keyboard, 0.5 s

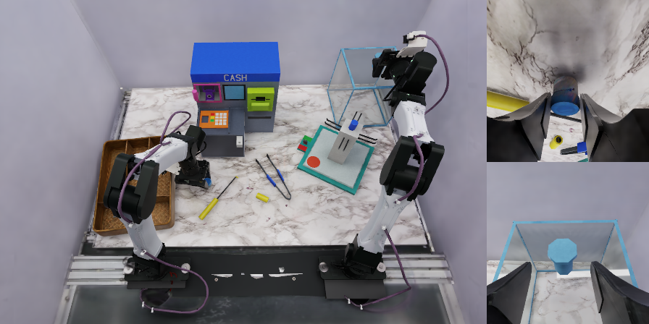R 467 686 782, -4 4 100, 100 0 5, 64. L -154 948 457, 1 100 0, 13 0 99, 31. Camera 979, -1 87 49, 100 1 0

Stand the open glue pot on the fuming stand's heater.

R> a19 f1 s14 q1 L> d1 r20 s1 x31
